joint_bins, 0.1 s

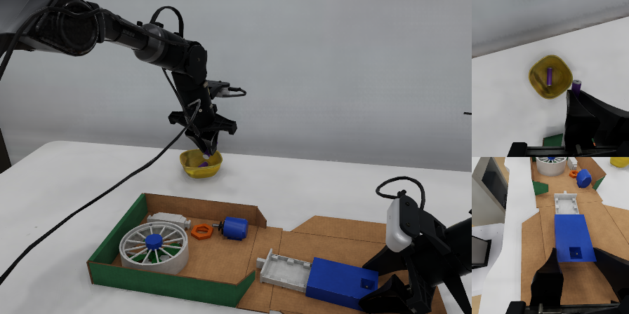R joints -10 129 -39 -91 -46 4, 271 -180 24, 10 69 -71, 99 -15 0, 64. L joints -19 142 -116 5 46 -8, 543 132 89, 35 -9 -93, -23 -97 1, 13. Camera -167 -73 435, 88 18 -45, 20 -98 0

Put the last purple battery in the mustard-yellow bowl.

128 128 128 128 128 128 60 130 132 121 126 129 132 0
